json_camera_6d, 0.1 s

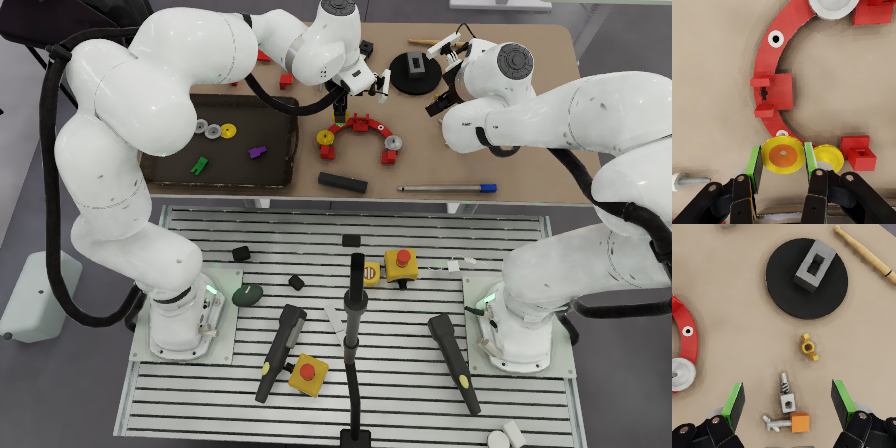R 273 -313 1194, -14 -6 99, 81 -59 8, 88. L 13 -285 1236, 3 41 91, -4 91 -41, 45. Camera 1073, -1 -41 -91
{"right": {"position": [0.273, -0.313, 1.194], "rotation": [-0.574, -0.808, -0.135, 0.806, -0.586, 0.079], "gripper": 0.088}, "left": {"position": [0.013, -0.285, 1.236], "rotation": [0.999, 0.028, -0.041, -0.042, 0.911, -0.409], "gripper": 0.045}}

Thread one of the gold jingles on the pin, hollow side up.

{"right": {"position": [0.273, -0.313, 1.194], "rotation": [-0.574, -0.808, -0.135, 0.806, -0.586, 0.079], "gripper": 0.088}, "left": {"position": [0.012, -0.285, 1.242], "rotation": [0.999, 0.028, -0.036, -0.040, 0.914, -0.405], "gripper": 0.005}}
